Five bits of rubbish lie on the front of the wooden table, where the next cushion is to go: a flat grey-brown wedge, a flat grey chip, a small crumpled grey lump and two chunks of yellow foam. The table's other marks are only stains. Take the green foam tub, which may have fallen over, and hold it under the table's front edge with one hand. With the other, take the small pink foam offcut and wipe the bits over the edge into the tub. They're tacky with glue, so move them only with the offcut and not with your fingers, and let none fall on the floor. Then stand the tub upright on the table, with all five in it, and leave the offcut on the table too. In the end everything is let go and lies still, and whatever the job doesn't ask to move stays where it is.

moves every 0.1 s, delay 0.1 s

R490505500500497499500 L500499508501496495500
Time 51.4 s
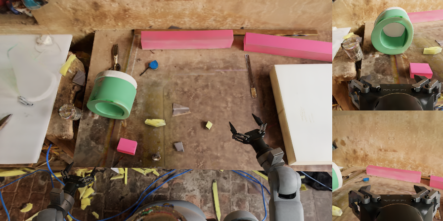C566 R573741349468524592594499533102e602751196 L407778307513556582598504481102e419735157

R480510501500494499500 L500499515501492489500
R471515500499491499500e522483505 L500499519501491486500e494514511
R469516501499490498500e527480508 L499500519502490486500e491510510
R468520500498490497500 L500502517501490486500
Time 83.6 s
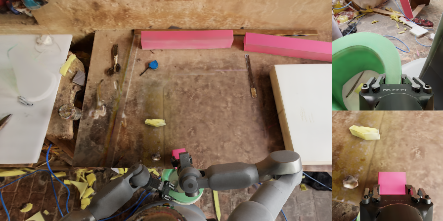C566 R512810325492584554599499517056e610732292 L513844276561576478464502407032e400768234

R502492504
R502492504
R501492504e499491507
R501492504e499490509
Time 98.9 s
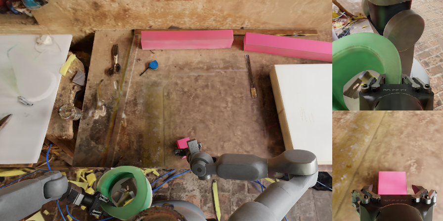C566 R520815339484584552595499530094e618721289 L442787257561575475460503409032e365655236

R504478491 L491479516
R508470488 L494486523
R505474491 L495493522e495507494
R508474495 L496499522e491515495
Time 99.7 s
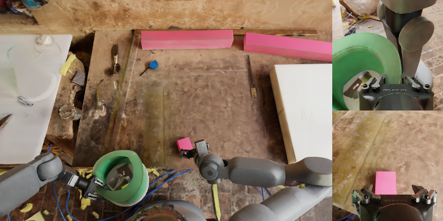C566 R527796333484584552595499531094e627712280 L439779272562575476462502408032e365654237

R511477499 L499502525e491522503
R507483501 L499501526
R506485499 L499501531
R504489501 L498502538
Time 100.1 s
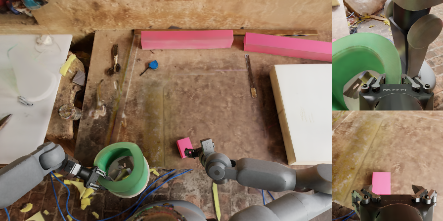C566 R531788332484584552595499530094e631708274 L440779282562575476461502408032e362662241

R501495502 L498502538
L497502538
L497502538e509500532
L497503538e509501530
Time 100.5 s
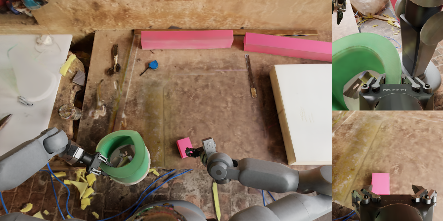C566 R532787332484584552595499530094e632707273 L440779297562575476462502408032e364663253

L498502538
L497502536
L497502534
L497502529
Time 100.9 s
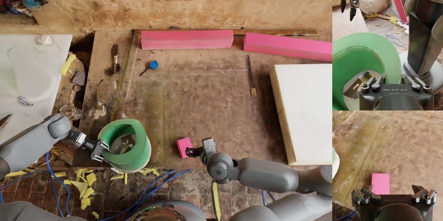C566 R532786332484584552595499530094e632707273 L441780311562575476462502408032e369663265

L497501526e505507514
L497501515e500508505
L498502513
L498504513
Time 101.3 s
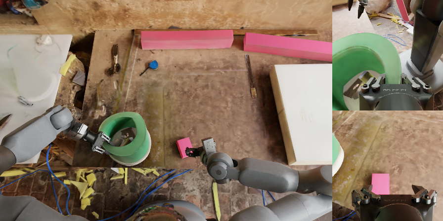C566 R532786332484584552595499530094e632707273 L440780319562575476462502408032e371665271

L498503511
L498504508
L499506506e498509502
L499506505e497509501
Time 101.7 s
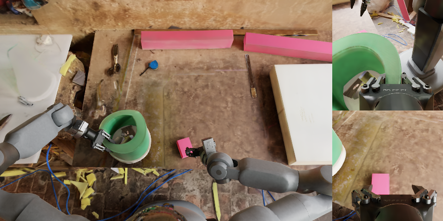C566 R532786332484584552595499530094e632707273 L440782322562575476462502408032e373666274

L498505504
L498506503
L498505503
L497506502
